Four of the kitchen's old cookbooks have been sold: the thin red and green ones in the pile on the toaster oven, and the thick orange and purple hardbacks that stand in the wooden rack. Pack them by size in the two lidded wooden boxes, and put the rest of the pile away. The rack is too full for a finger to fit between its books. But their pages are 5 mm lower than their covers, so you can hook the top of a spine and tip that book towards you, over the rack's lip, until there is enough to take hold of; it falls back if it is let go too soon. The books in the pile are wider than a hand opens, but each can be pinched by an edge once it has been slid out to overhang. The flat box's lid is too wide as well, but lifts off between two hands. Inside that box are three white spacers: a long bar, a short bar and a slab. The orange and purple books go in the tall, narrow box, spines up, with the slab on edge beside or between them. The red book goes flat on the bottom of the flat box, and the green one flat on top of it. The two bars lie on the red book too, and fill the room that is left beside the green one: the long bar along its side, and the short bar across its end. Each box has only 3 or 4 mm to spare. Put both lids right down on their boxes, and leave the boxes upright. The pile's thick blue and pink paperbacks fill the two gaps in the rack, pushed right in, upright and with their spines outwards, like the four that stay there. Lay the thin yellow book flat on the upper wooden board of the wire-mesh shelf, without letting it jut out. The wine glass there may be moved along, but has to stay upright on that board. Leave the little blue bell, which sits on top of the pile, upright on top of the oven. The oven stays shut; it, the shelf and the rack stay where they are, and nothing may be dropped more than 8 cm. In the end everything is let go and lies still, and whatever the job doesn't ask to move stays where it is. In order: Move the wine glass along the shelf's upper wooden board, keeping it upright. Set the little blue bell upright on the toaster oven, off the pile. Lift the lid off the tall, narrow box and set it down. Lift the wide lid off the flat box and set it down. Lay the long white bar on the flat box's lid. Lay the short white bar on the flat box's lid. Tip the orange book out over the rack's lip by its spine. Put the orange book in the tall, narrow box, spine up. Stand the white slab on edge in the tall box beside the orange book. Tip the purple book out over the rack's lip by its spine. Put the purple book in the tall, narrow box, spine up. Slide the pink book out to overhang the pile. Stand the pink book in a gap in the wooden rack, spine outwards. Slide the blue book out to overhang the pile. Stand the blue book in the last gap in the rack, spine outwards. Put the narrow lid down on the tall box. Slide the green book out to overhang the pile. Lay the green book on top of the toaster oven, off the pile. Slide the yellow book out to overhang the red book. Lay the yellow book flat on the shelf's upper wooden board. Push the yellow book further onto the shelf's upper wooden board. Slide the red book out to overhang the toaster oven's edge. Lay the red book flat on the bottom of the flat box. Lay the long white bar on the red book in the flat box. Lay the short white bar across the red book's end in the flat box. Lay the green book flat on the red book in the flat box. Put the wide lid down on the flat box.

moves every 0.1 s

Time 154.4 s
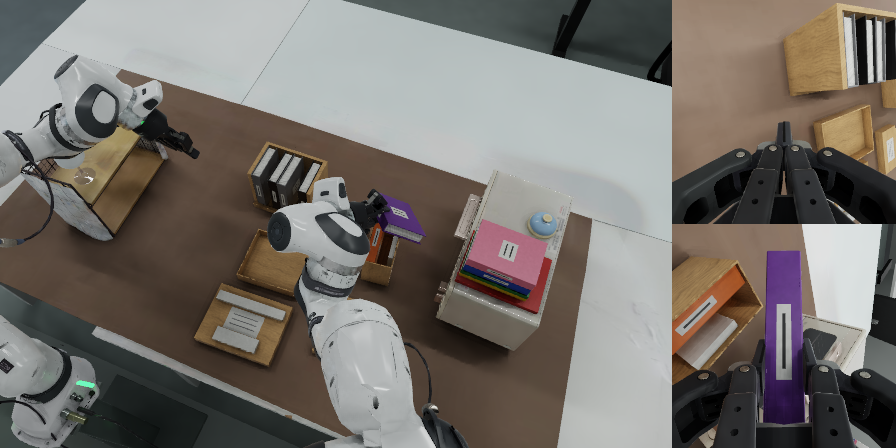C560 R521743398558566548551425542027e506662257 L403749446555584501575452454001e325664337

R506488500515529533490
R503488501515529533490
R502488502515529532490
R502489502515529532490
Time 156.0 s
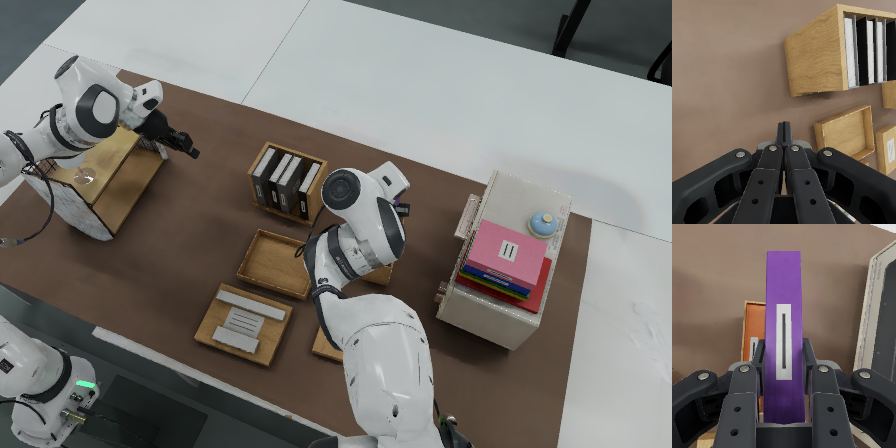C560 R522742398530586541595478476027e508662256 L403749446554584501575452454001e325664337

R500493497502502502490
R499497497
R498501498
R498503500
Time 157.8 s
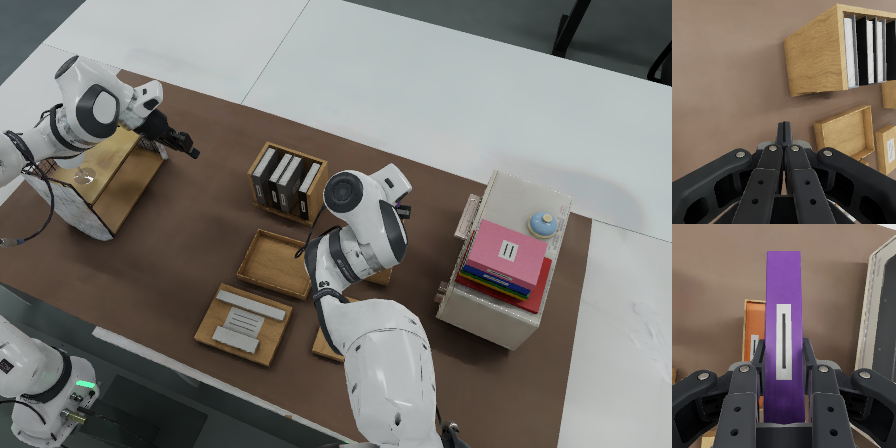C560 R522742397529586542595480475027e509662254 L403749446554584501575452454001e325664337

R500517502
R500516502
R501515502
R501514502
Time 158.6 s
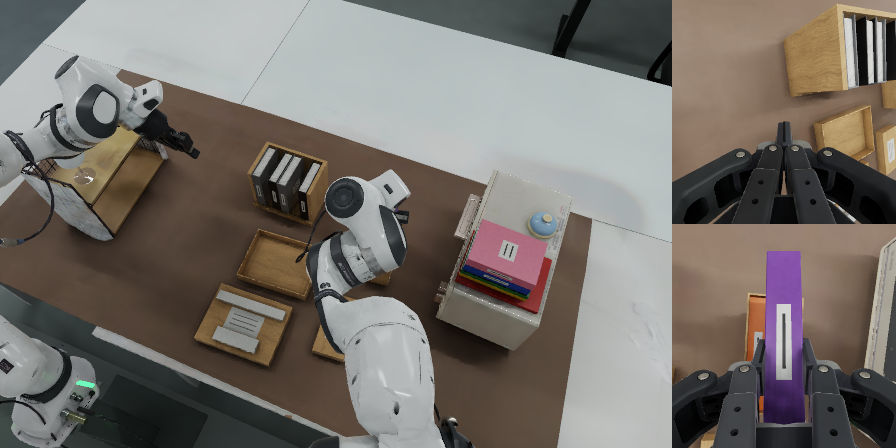C560 R521747397528587541595481476027e508662256 L403749446554584501575452454001e325664337

R503503501
R503503501
R503503501
R502502501
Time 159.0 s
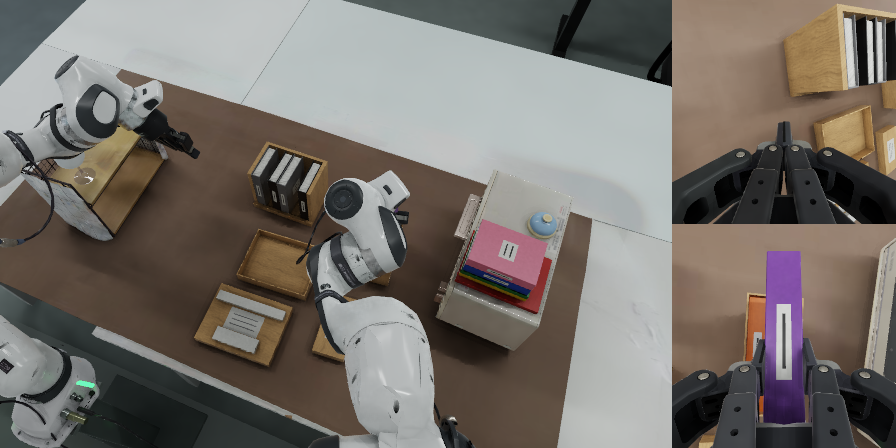C560 R521748397529586542595480476027e508662256 L403749446554584501575452454001e325664337

R502501501
R502500501
R502499500
R501499500
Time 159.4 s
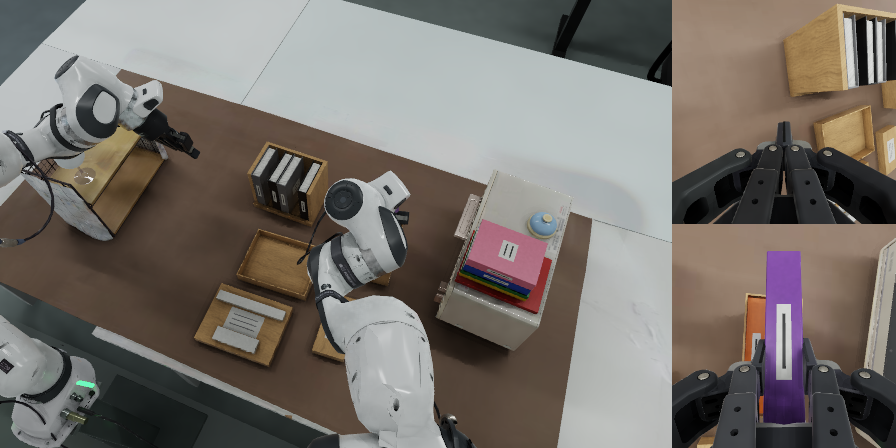C560 R522749397529586542595479476027e508662256 L403749446554584501575452454001e325664337

R501499500
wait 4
R498499503
R497499506
R496499508
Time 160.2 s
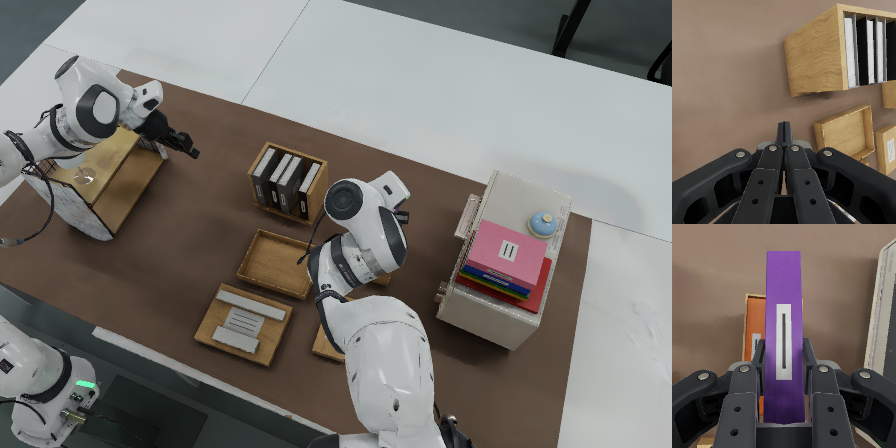C560 R522749397529586542595479476027e508662256 L403749446554584501575452454001e325664337

R495499511
R497499510
R498500509
R499500506
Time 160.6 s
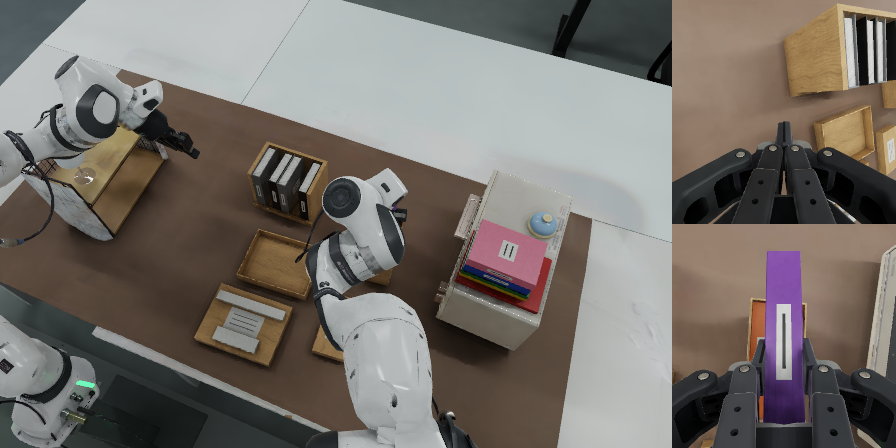C560 R521748399529586542595479477027e508662257 L403749446554584501575452454001e325664337

R500500505
R500500505
R500500505
R500500504
R500500503
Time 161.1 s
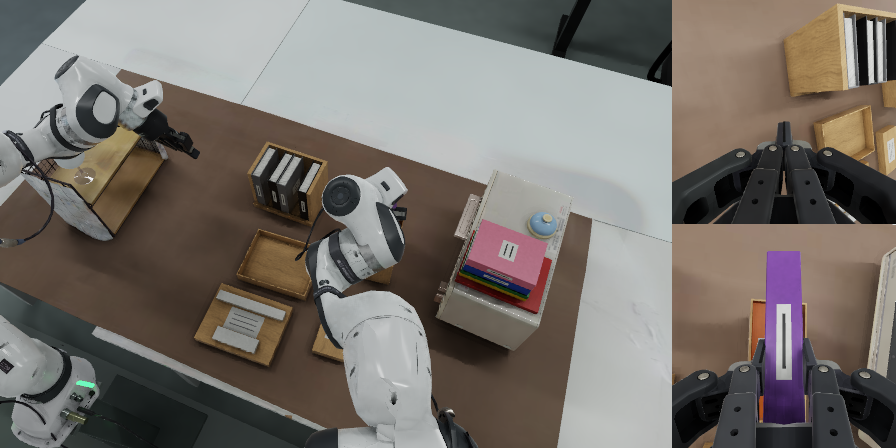C560 R521748400529586542595479476027e508662258 L403749446554584501575452454001e325664337

hold
hold
hold
R499501498
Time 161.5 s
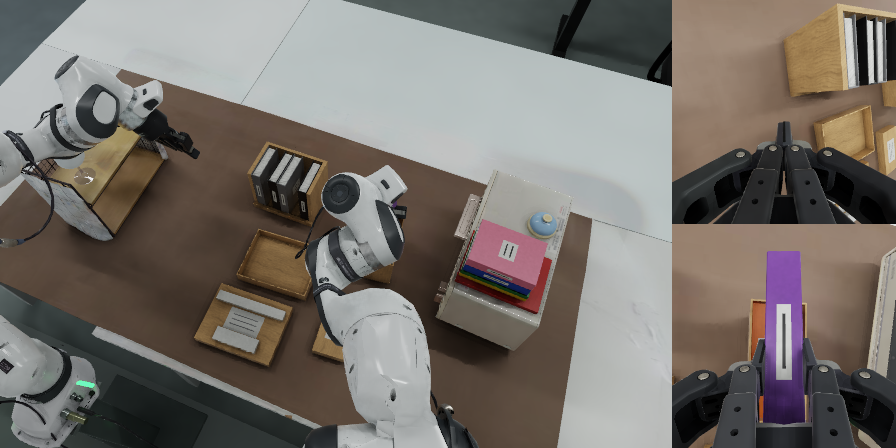C560 R521748400529586542595479476027e508663259 L403749446554584501575452454001e325664337

R499500498
R499500498
R499500498
R499500498
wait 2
R501503496503500503490
R502505494506500505490
R502505494506500505490
R504506491508500505490
R504505489509500506490
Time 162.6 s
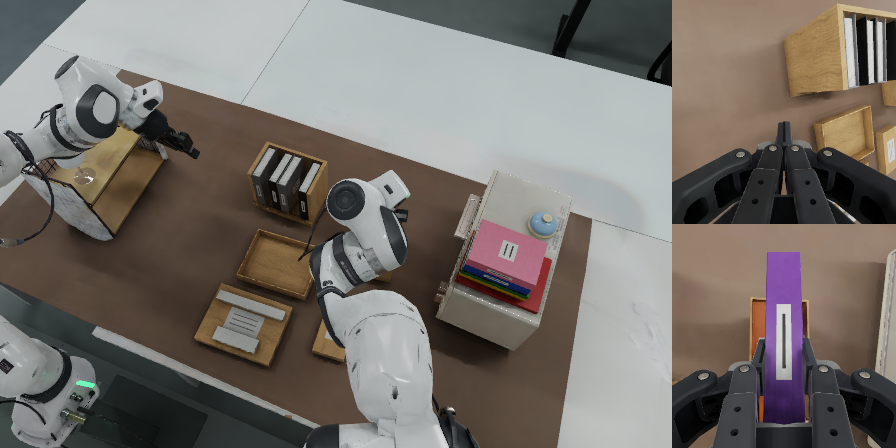C560 R521751400527585545595483474027e508662259 L403749446554584501575452454001e325664337

R504503488509500506490
R504503486510499506490
R504502485510499505490
R503502485510500505490
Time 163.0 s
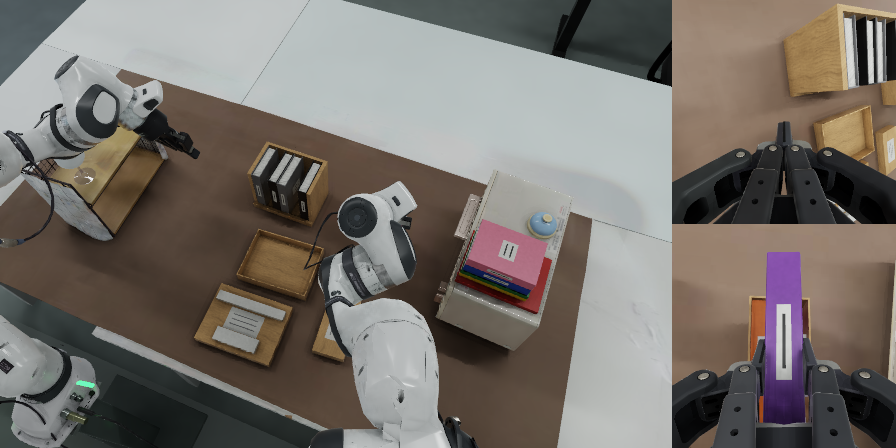C560 R523753400523583551596491473027e509662257 L403749446555584501575452454001e325664337

R502500486508500504490
R501497488506499502490
R500495489504499501490
R500494490503499500490
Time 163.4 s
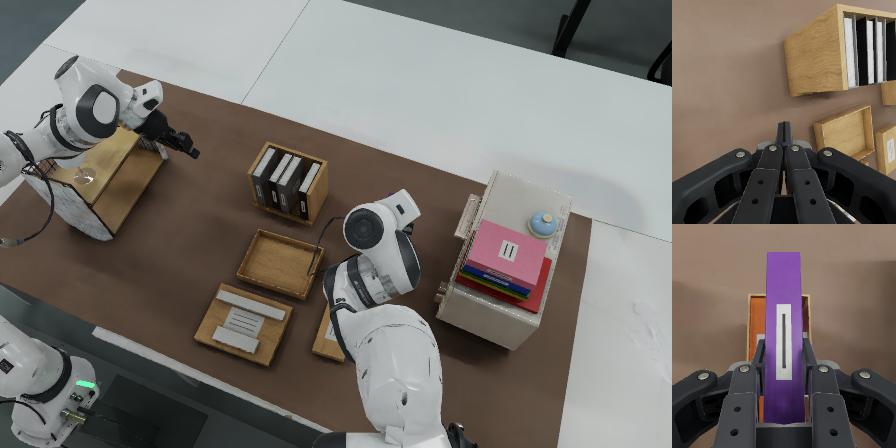C560 R523754399521582553596494472027e510662256 L403749446555584501575452454001e325664337

R500494491503499500490
R500494491503499500490
R500494491503499500490
R501496493
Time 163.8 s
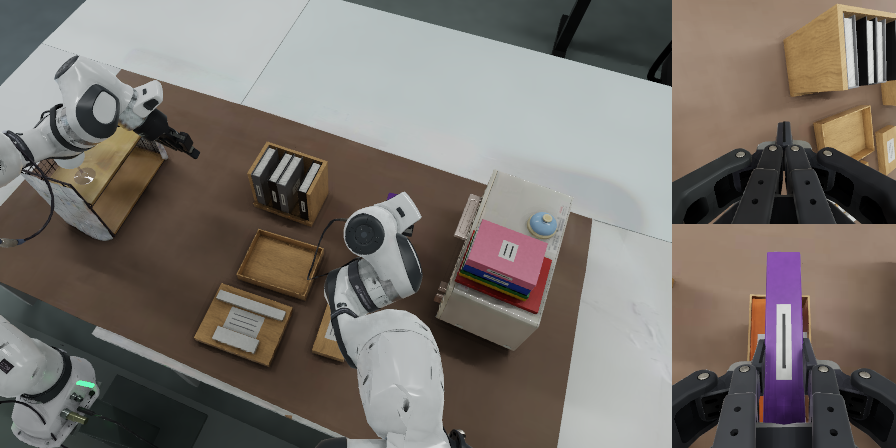C560 R523753398520581555596495472027e510662254 L403749446555584501575452454001e325664337

R501498495
R501500497
hold
R501502501
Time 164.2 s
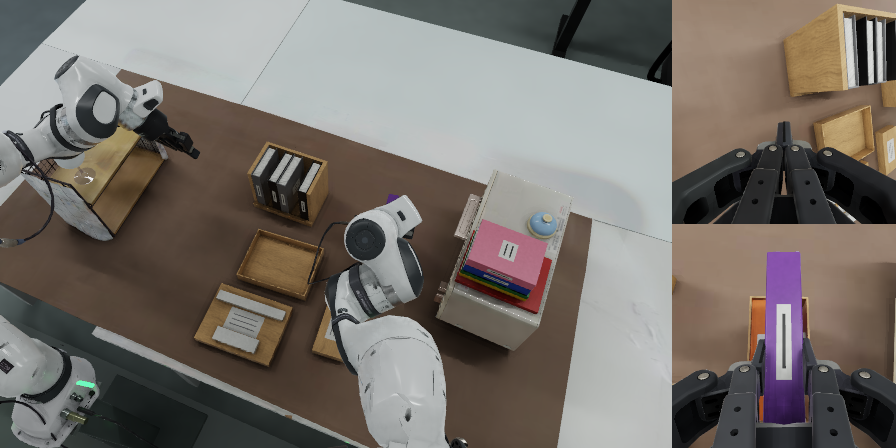C560 R523752396520580556596495473027e510661252 L403749446555584501575452454001e325664337

R501502502
R501502502
R501502502
R501502502
R501502502
R501502502
R501502502
R502509500501500501490
R503517499504500503490
R503524499504500504490
R502528499504500504490
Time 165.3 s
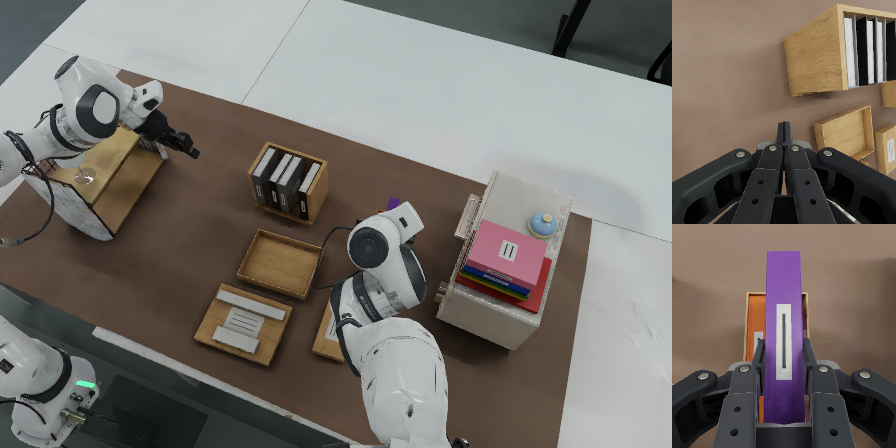C560 R524756395519579558596497472027e510661253 L403749446555584501575452454001e325664337

R501527501503500503490
R500524502
R499520504
R499513504
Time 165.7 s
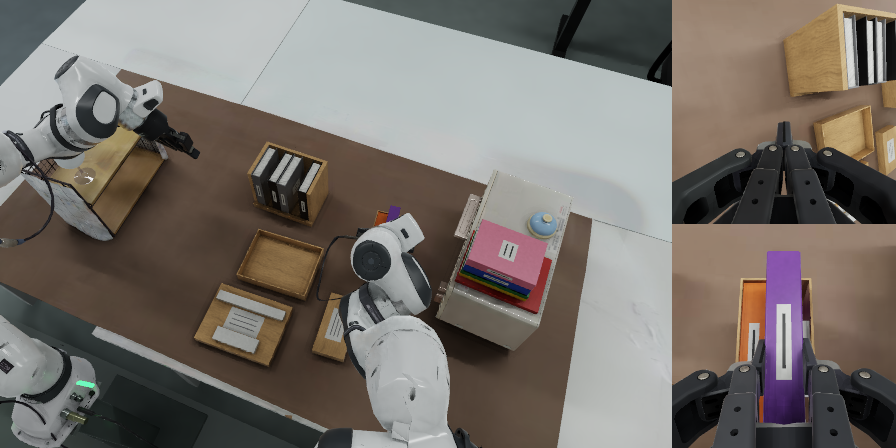C560 R524762394518579559596499472027e511662256 L403749446555584501575452454001e325664337

R498509505
R498507505
R498507505
R498509505
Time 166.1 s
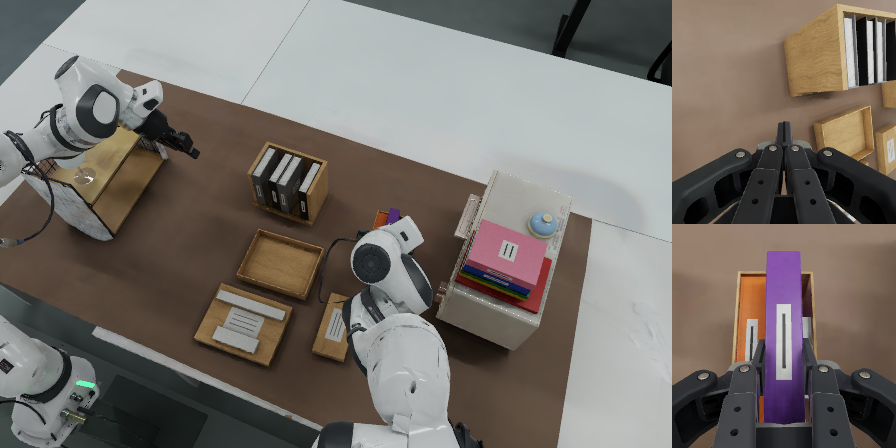C560 R524766394518579559596499472027e511662258 L403749446555584501575452454001e325664337

R498510505
R498508505
R497505505
R497502506
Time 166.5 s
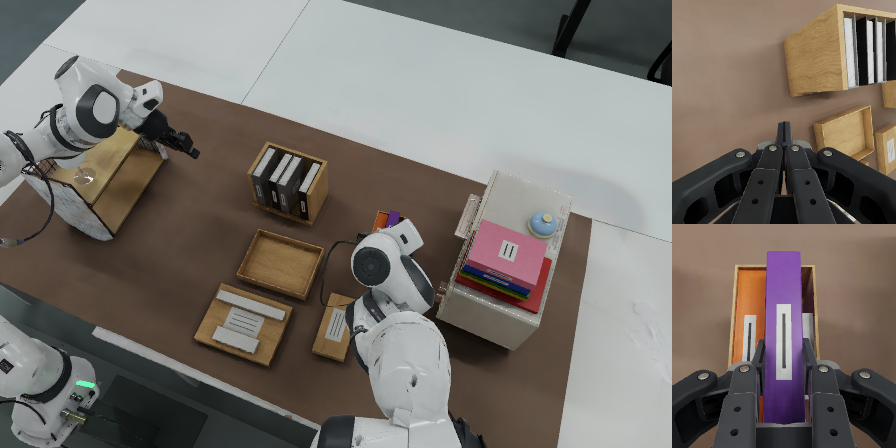C560 R525768394518579559596499472027e511663259 L403749446555584501575452454001e325664337

R497500506
R497500506
R497500506
R497500506
R498499505
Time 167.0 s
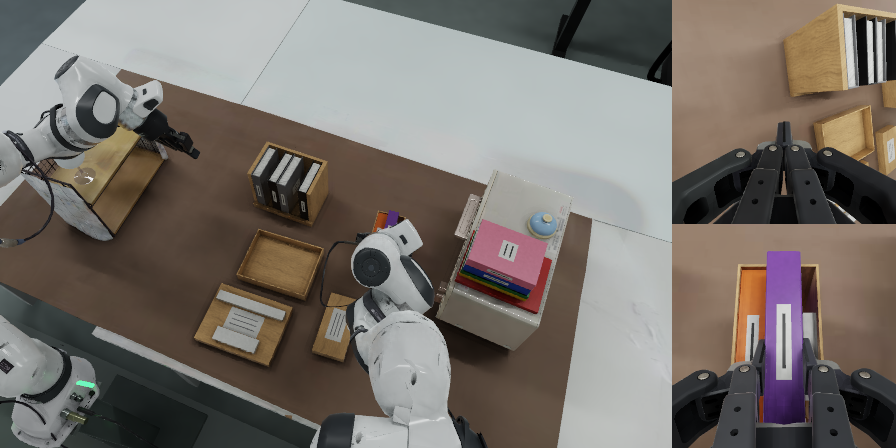C560 R524768394517579559596500472027e511663260 L403749446555584501575452454001e325664337

R500498505
R499498504
R499498503
R499499502
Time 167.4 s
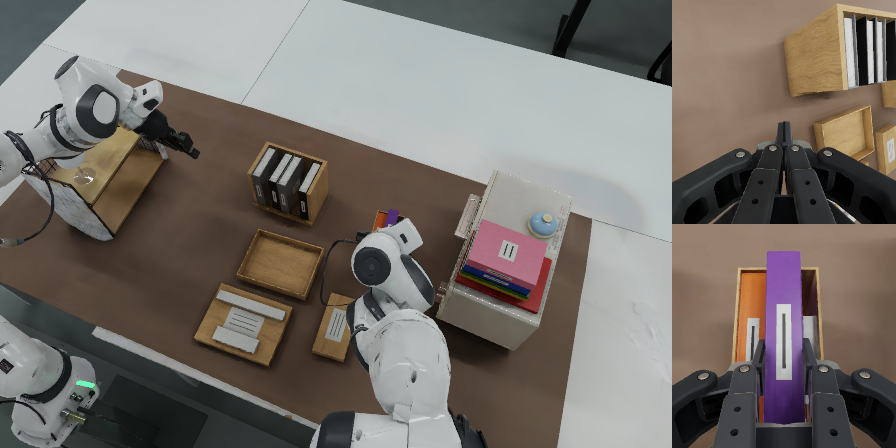C560 R524768395517578560596500472027e511663260 L403749446555584501575452454001e325664337

hold
hold
R500499501500500500514
R500499500500500500506
R500499500500500500506
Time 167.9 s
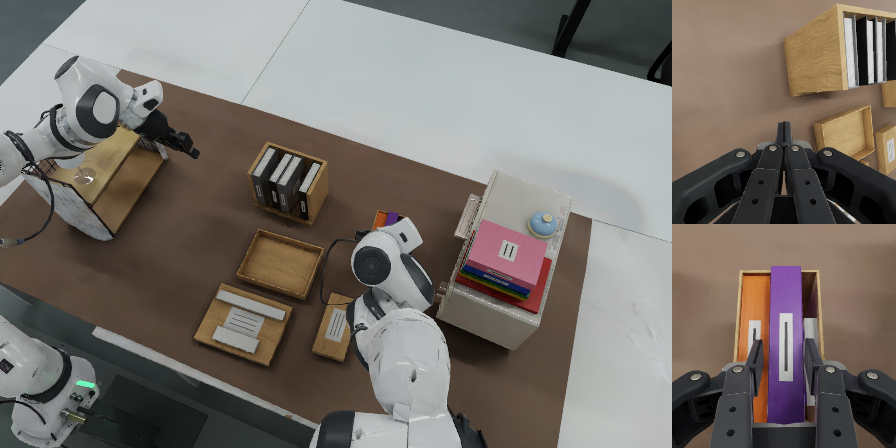C560 R524767396517578560596500472034e511663261 L403749446555584501575452454001e325664337

hold
R501505496
R501506495
R501506495
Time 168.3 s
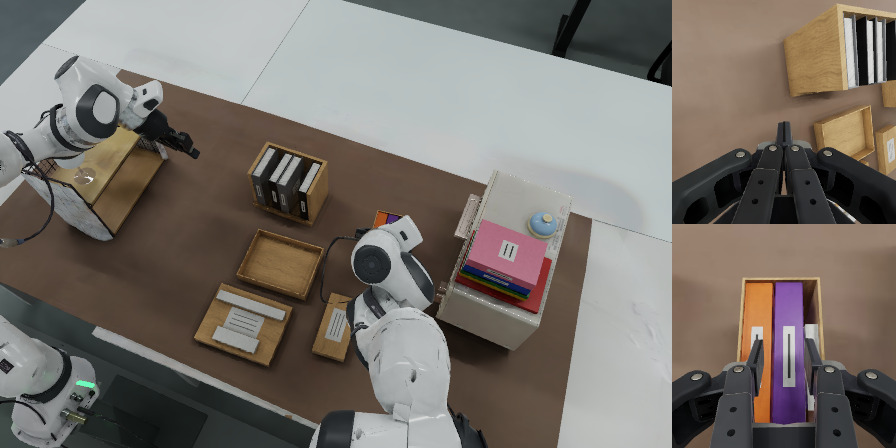C560 R524767396517578561596501473033e511663261 L403749446555584501575452454001e325664337

R501506495
R501505495
R501503496
R501501497
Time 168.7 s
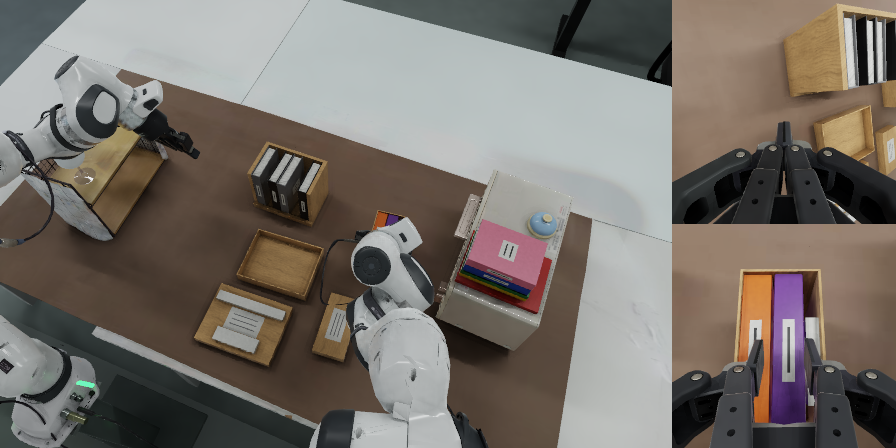C560 R524768395517578560596500472033e511663261 L403749446555584501575452454001e325664337

R501499498
R501499499500500500511
R501498499500500500511
R501498499500500500510
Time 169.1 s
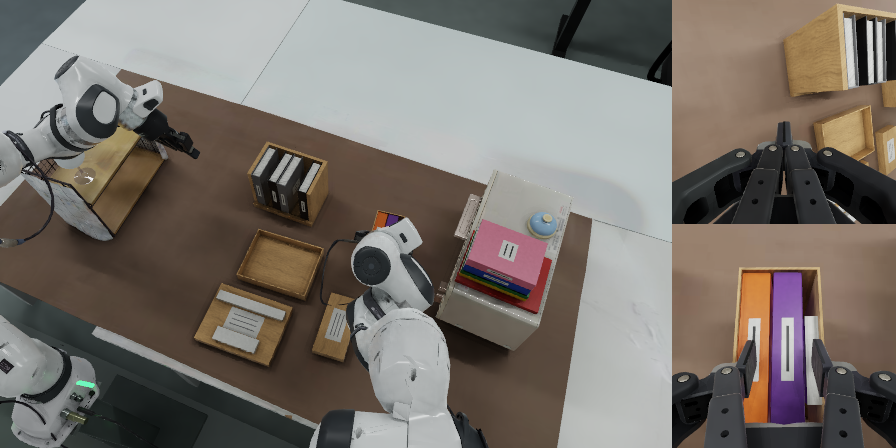C560 R524768395517578560596500472044e511663261 L403749446555584501575452454001e325664337

R501498499
hold
hold
hold
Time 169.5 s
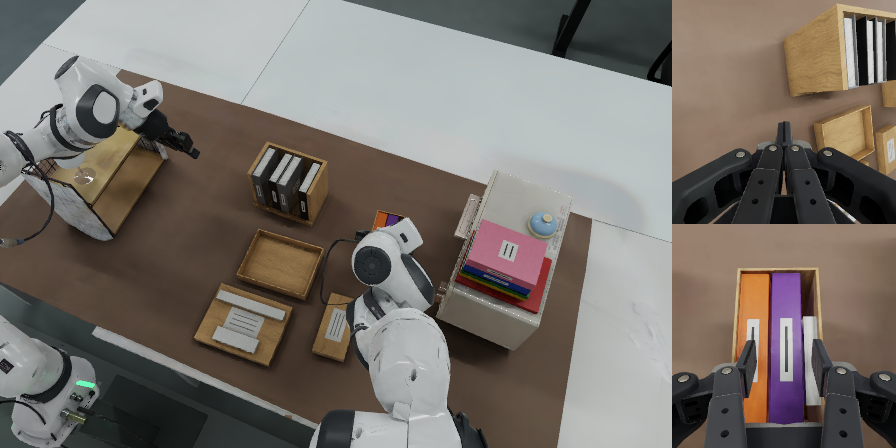C560 R524768395517578560596501472044e511663261 L403749446555584501575452454001e325664337

hold
hold
hold
hold
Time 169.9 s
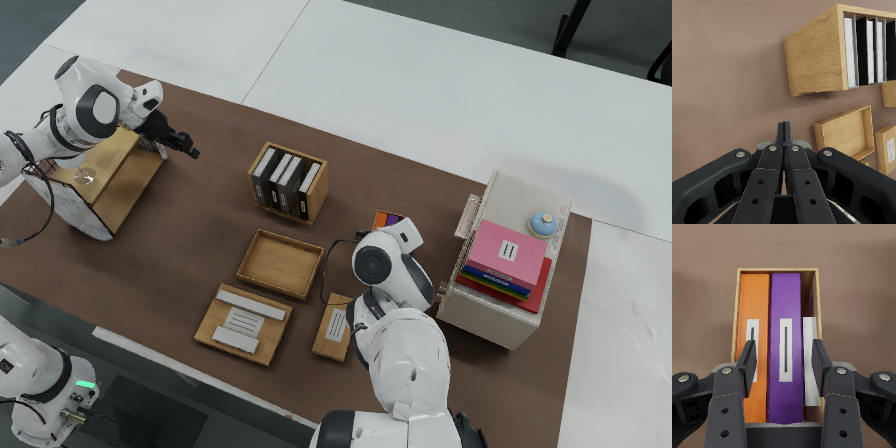C560 R524768395517578560596500472044e511663261 L403749446555584501575452454001e325664337

hold
hold
hold
hold
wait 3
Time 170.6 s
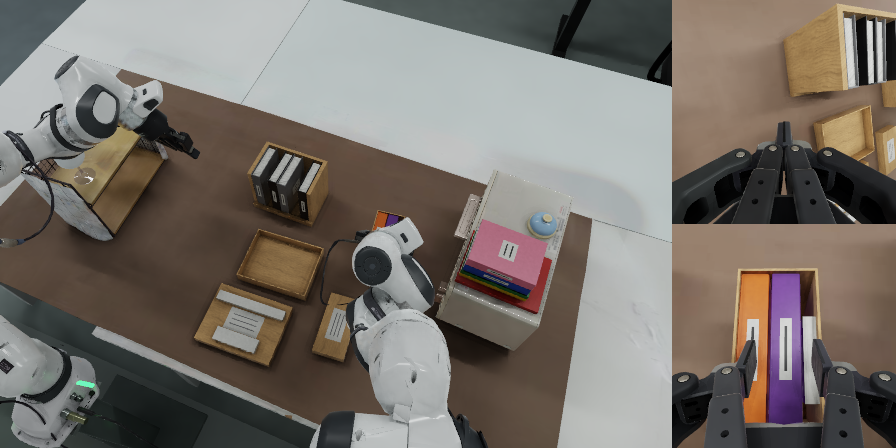C560 R524768395517578560596500472044e511663260 L403749446555584501575452454001e325664337

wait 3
R504479499500501499500
R509458497
R521442490500504497491
R531433484501506495491
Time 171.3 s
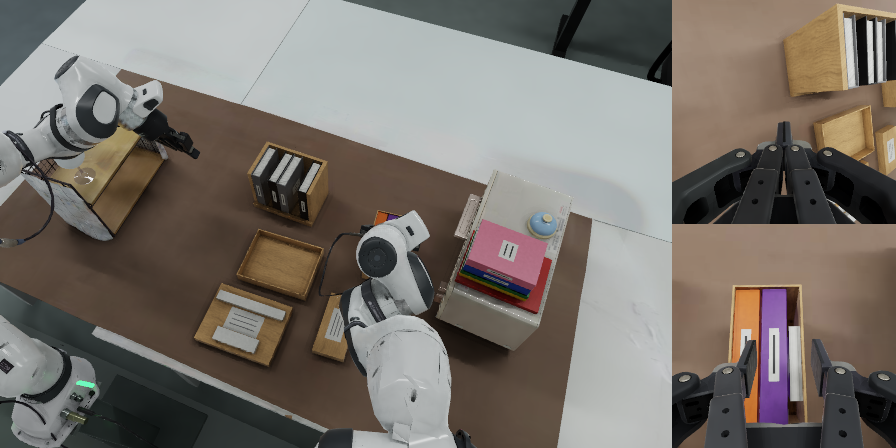C560 R528758394519579559595499470039e511662254 L403749446555584501575452454001e325664337

R540433479501508495485
R544435479501509495493
R545438480501509495487
R545439483501509494494
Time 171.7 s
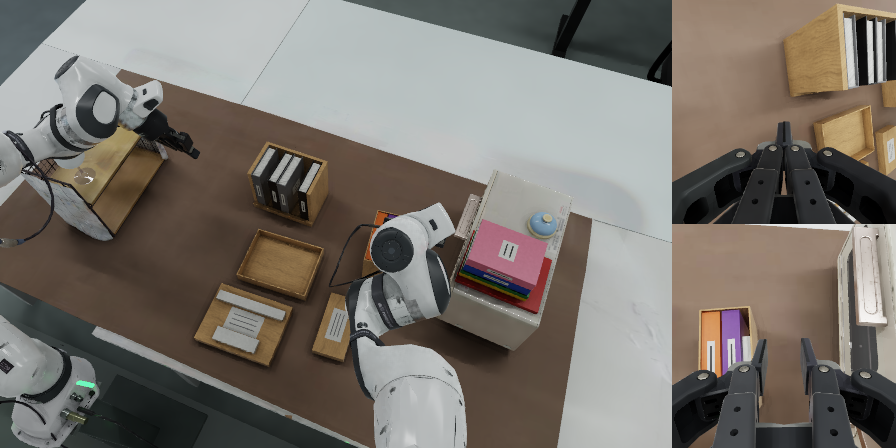C560 R540739386528577557592494462024e511661239 L403749446555584501575452454001e325664337

R546441484501508495488
R548441485501508495494
R549445485500508496488
R550449485499507497494
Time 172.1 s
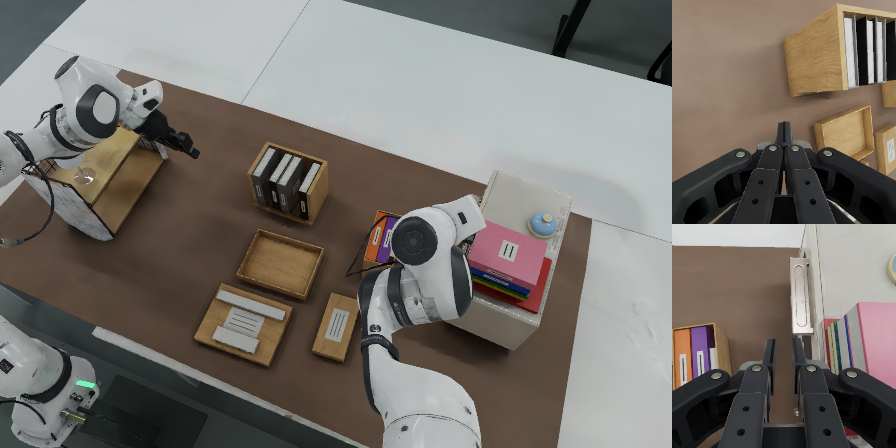C560 R553723380535577554589491455012e511662230 L403749446555584501575452454001e325664337

R549456485497506499491
R549460485496505501500
R548467485495504503493
R547472486494503504500
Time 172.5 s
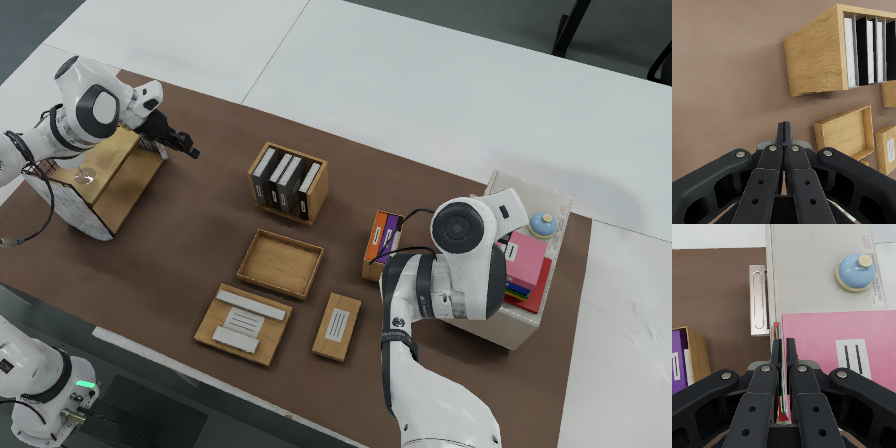C560 R566713372535580548587491451004e512662227 L403749446555584501575452454001e325664337

R534480493495502503500
R533485493494501505500
R534490494492501507500
R540495492489500510500
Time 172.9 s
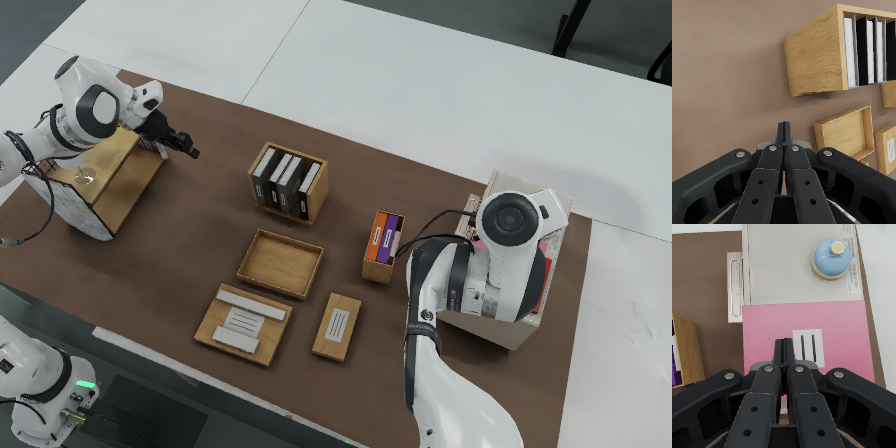C560 R575710365527587542588495452003e514663227 L403749446555584501575452454001e325664337

R546498493488499512490
R549504495486498513497
R550509497484498514497
R551512498483498515500
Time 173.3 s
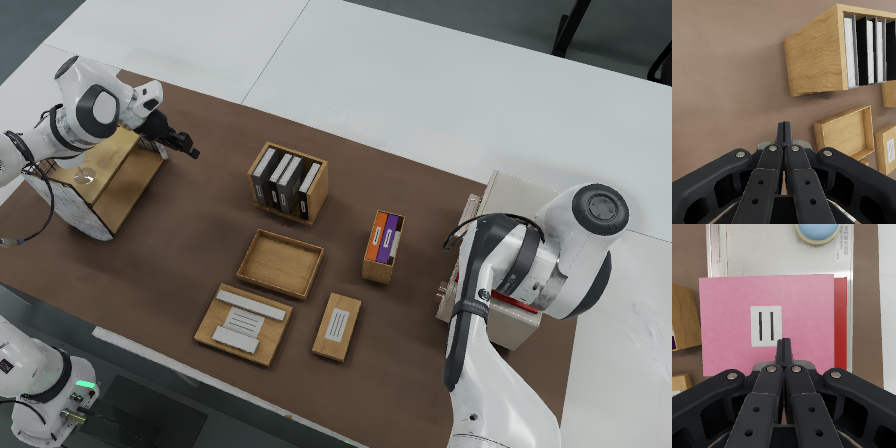C560 R585713357508595531590507456000e518662235 L403749446555584501575452454001e325664337

R552513499482498514500
R552514501483498513500
R551515501483498511500
R542512506487499505500
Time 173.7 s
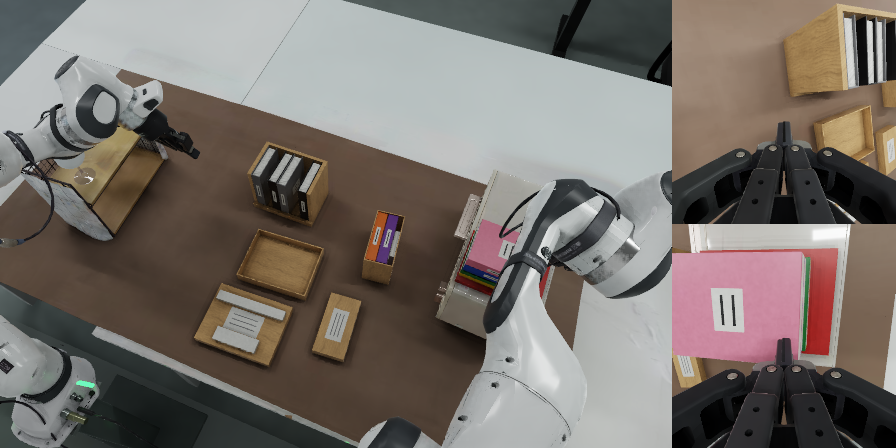C560 R594716352487598518590519460000e521663252 L403749446555584501575452454001e325664337

R538516507488500502500
R532519507489501501500
R526515505492501500500
R523517505494502499500
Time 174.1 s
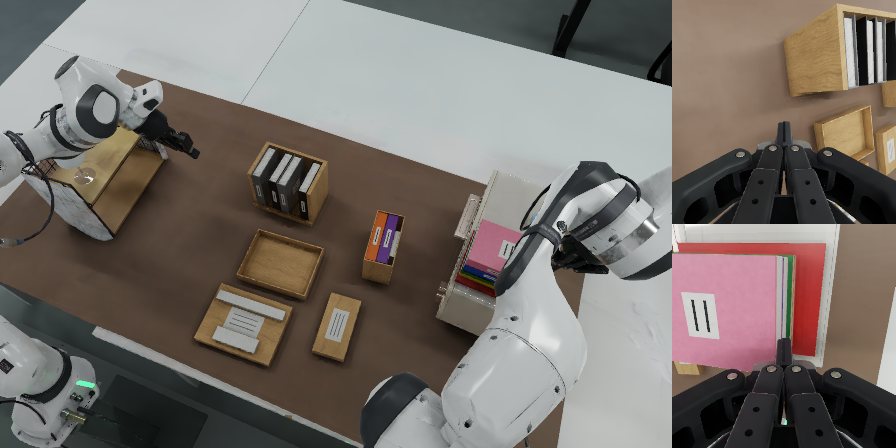C560 R598720352482598511589521461000e524665264 L403749446555584501575452454001e325664337

R520517505495502497500
R517518505496502497500
R516514505496502497500
R515515505497503497500
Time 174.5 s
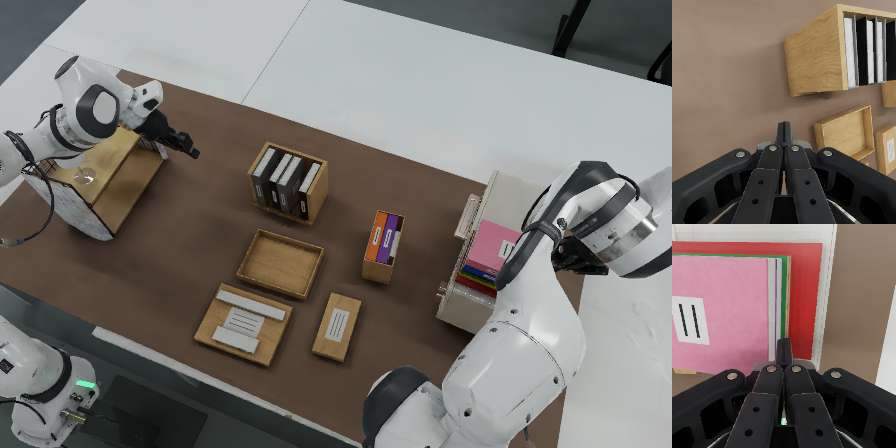C560 R599723352481598509590521461000e524666266 L403749446555584501575452454001e325664337

R515517505497503497500
R514518505497503497500
R514520506498503497500
R514520508498503496500
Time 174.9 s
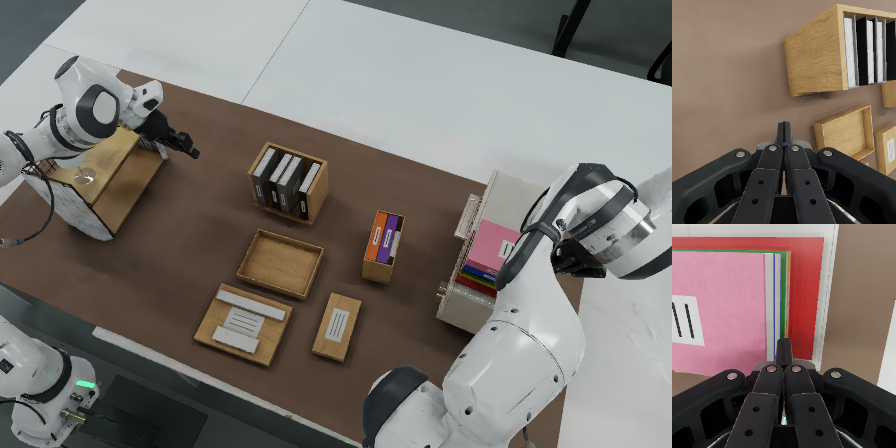C560 R599725351480598508589521460000e524666266 L403749446555584501575452454001e325664337

R515518508498503496500
R514514508498502496500
R515511508499502495500
R515510509499502495500
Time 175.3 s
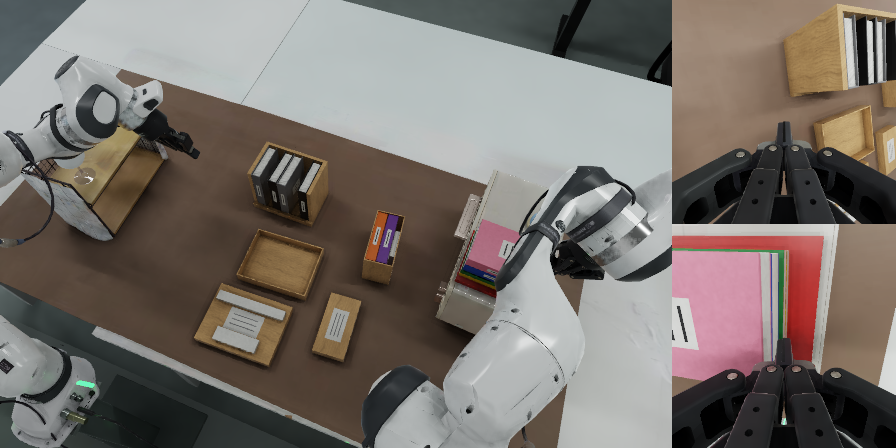C560 R599727351480598508589521460000e524666266 L403749446555584501575452454001e325664337

R515510509499502495500
R514510508498502496500
R513509506498502496500
R511507504498502497500
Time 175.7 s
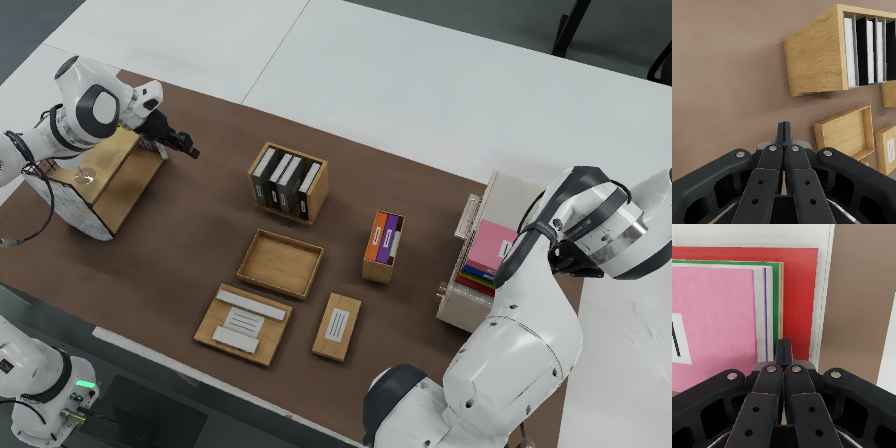C560 R600729353482598508590520460000e524666267 L403749446555584501575452454001e325664337

R509503501498502498500
R505499499
R503496499
R501495499
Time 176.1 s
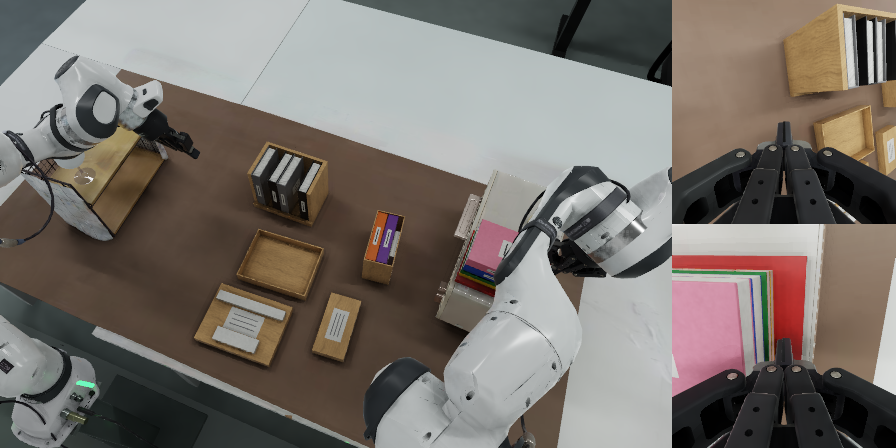C560 R603730354484598508589518459000e525667269 L403749446555584501575452454001e325664337

R499496498
R498498498
R497500497
R497500498
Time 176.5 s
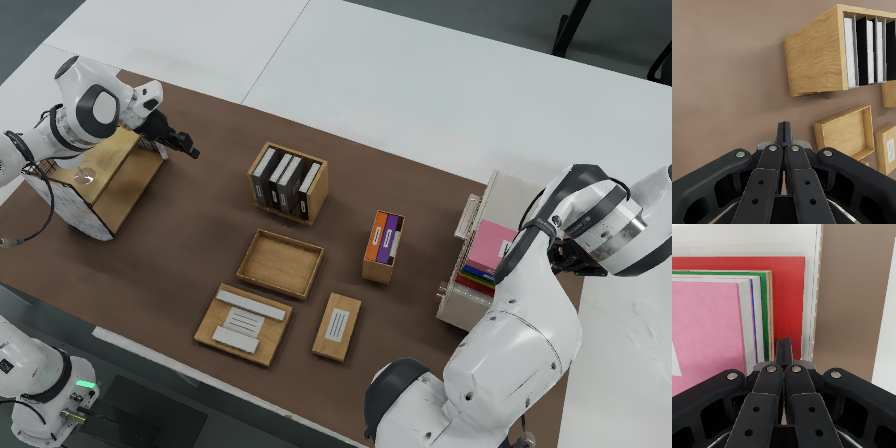C560 R603729354484598507589517458000e525667269 L403749446555584501575452454001e325664337

R498500498
hold
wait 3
R494500502
R489500505
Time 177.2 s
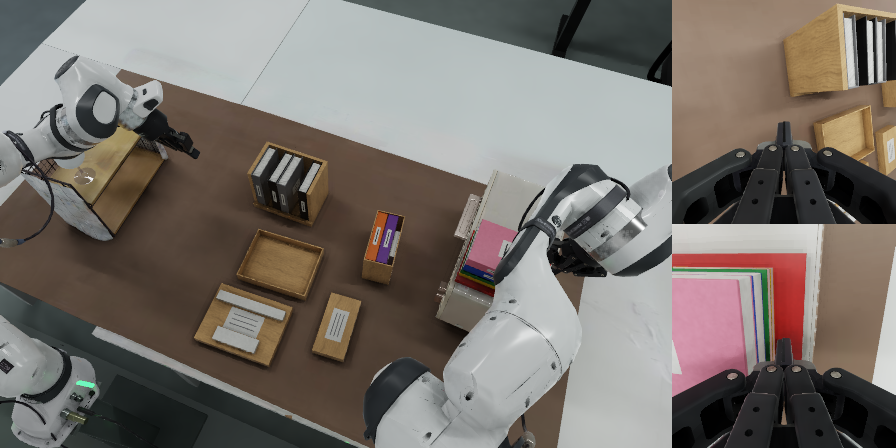C560 R602729354484598507589517458000e525667269 L403749446555584501575452454001e325664337

R483500507
R479499509
R477499508
R476498508
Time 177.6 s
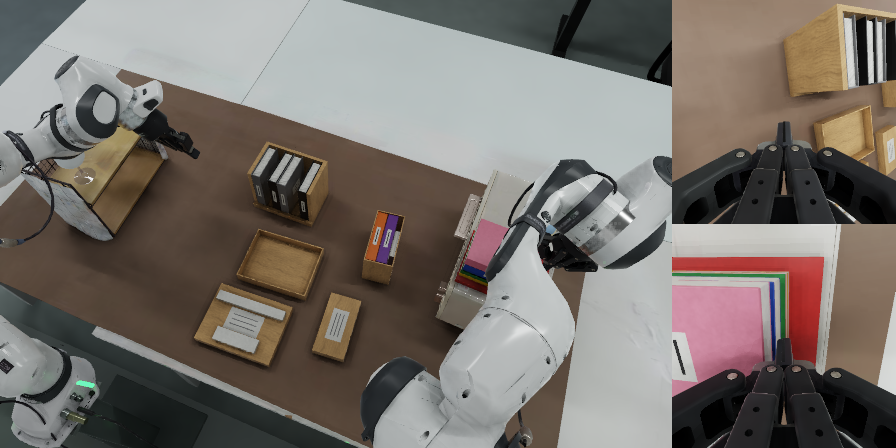C560 R598729357484599505589516458000e524667269 L403749446555584501575452454001e325664337

R480498505
R479498504
R479499503
R478500503
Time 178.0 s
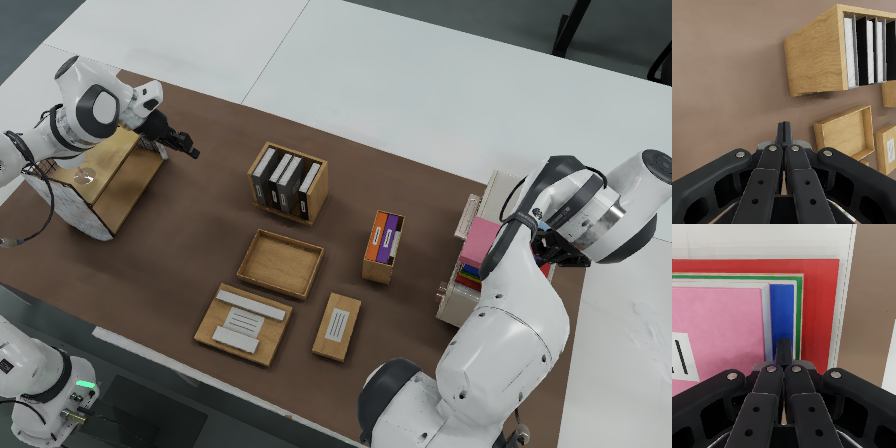C560 R595729358485599505589516457000e523667269 L403749446555584501575452454001e325664337

R480501502
R481501502
R482501502503500500500
R481501503503500500500
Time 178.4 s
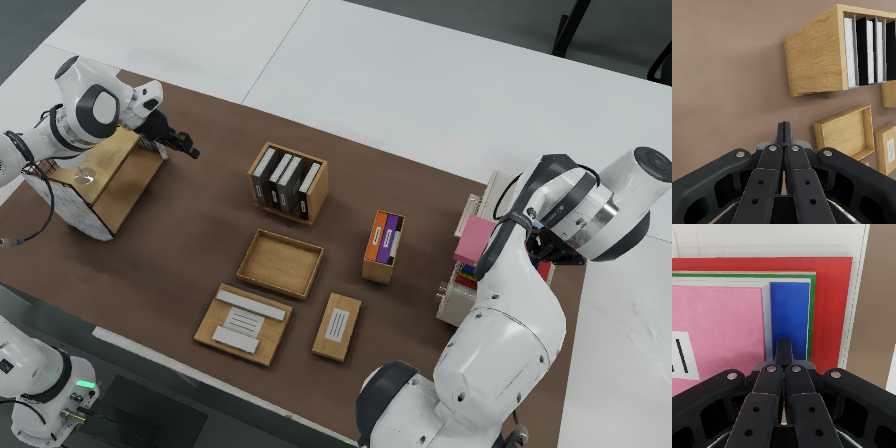C560 R593729359485599504589516457000e523667269 L403749446555584501575452454001e325664337

R480501504503499500500
R482501503503499501500
R485502502503499501500
R488502500503500501500
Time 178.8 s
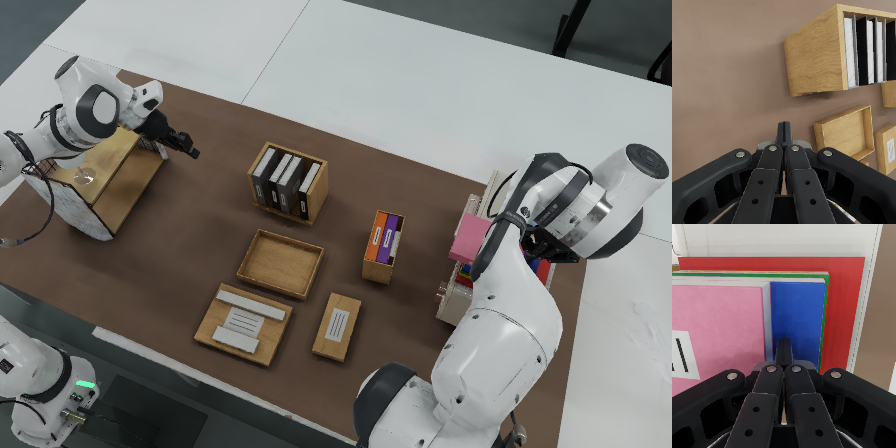C560 R591729360485599504589515458000e522666268 L403749446555584501575452454001e325664337

R489502500503500501500
R490502500504500501500
R490501500504500501500
R490501499503500501500
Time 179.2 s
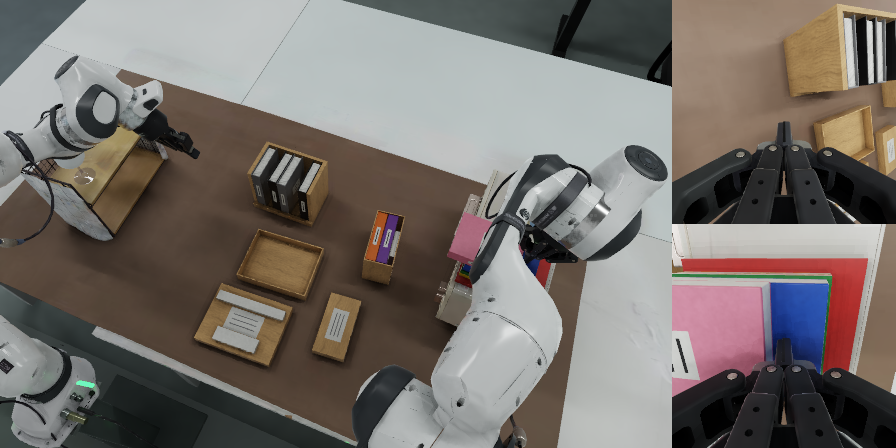C560 R590729360485599506589516458000e522666267 L403749446555584501575452454001e325664337

R491501498
R495502498
R499502499
R502502499
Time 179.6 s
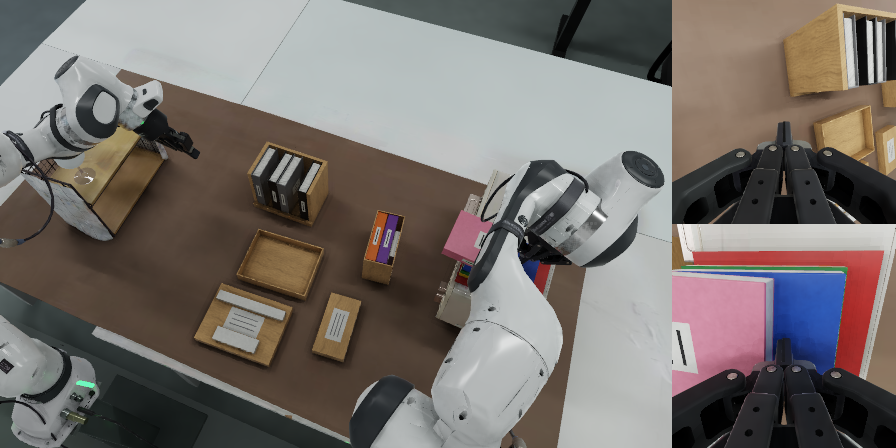C560 R587729360483598508589518458000e521665264 L403749446555584501575452454001e325664337

R504502500
R504501501
R504500501
R504500501
R504500501
R504500501
R503500502
